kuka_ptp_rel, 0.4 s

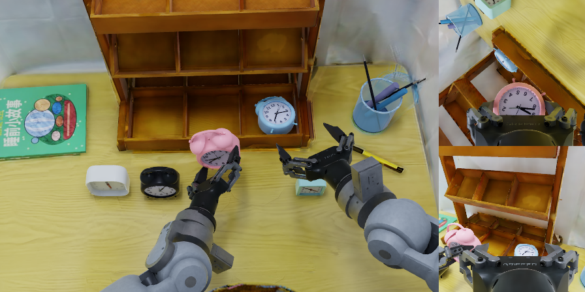R joints -37 23 -29 127 69 -15 30, 502 -139 229, 82 38 -43, 42 -91 1, 101. L joints 63 -62 20 -112 108 19 44, 501 10 132, 90 -26 -35, -10 67 -73, 91. Camera -1 20 1167, 45 0 -89, -1 -100 0

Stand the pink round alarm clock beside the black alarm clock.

R: GRIP(101.8)
L: PTP_REL {A1 1.43, A2 1.92, A3 4.11, A4 3.85, A5 8.22, A6 0.63, A7 -0.91}
L: GRIP(49.3)
